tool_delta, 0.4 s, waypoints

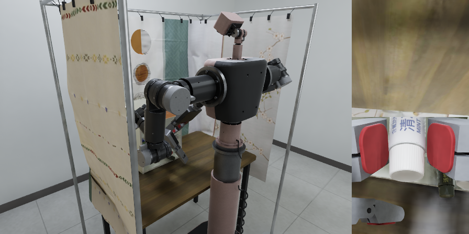R -48 582 1285, -59 75 31, 62 18 76, 23. L 11 691 1178, 37 85 37, -72 1 70, 106. Camera 805, 0 34 94, 100 0 0

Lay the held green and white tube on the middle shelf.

R498501523500499499501 L502501489495504489500
